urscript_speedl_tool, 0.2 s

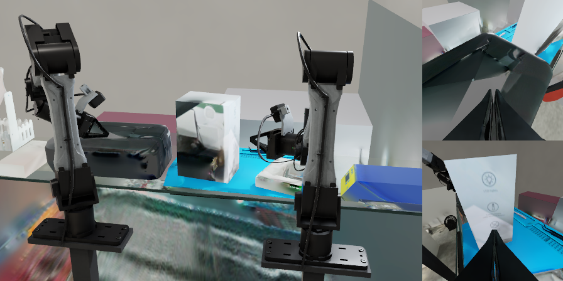R 117 453 1184, -81 9 58, 59 10 80, 0. L -304 463 1262, 72 54 43, 55 -7 -83, 7. Camera 580, 0 36 93, 100 0 0

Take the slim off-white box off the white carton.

speedl(in_tool([-0.001, -0.001, 0.001, 0.00, 0.00, 0.02]), a=5) # right
rq_move(255) # right
speedl(in_tool([0.055, 0.078, 0.111, -0.31, 0.12, 0.15]), a=5) # left
rq_move(254) # left
